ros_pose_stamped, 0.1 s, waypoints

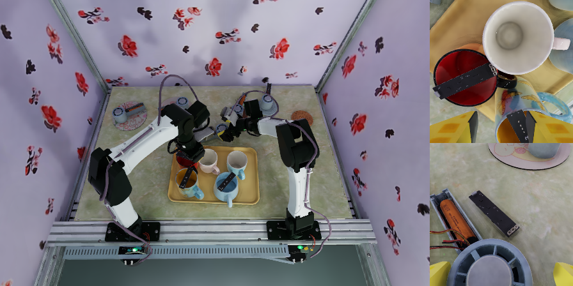R 450 -47 55, 28 77 -57, 94 -33 1, 80. L 248 77 176, 3 -11 -99, -71 -70 6, 40. Camera -168 2 960, 51 -1 -86, -1 -100 1
right_pose: {position: {x: 0.4503, y: -0.0469, z: 0.0552}, orientation: {x: -0.721, y: -0.516, z: -0.381, w: 0.263}}
right_gripper: {position: 0.0801}
left_pose: {position: {x: 0.2481, y: 0.0771, z: 0.1764}, orientation: {x: 0.921, y: -0.385, z: 0.034, w: 0.045}}
left_gripper: {position: 0.0395}

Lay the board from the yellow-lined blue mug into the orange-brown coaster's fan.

right_pose: {position: {x: 0.4411, y: -0.0492, z: 0.0434}, orientation: {x: -0.700, y: -0.557, z: -0.341, w: 0.288}}
right_gripper: {position: 0.0798}
left_pose: {position: {x: 0.2238, y: 0.0906, z: 0.2016}, orientation: {x: 0.950, y: -0.310, z: 0.038, w: 0.020}}
left_gripper: {position: 0.0400}
